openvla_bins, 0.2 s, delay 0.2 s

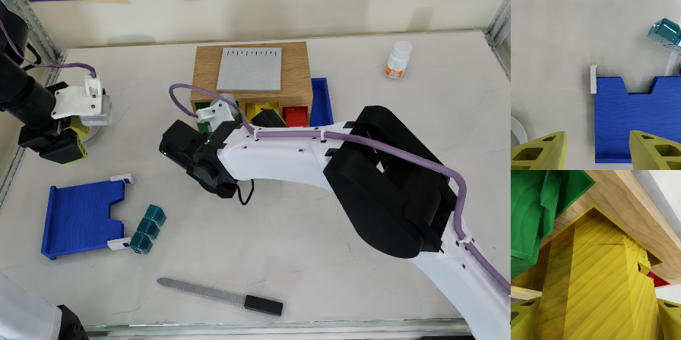R 15 -83 701, 43 -50 75, 65 -40 -64, 64. L -293 -44 599, 27 47 84, 18 83 -53, 40. Camera 619, -5 -54 -84

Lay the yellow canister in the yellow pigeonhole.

128 128 128 129 128 128 63 128 128 128 128 128 128 109
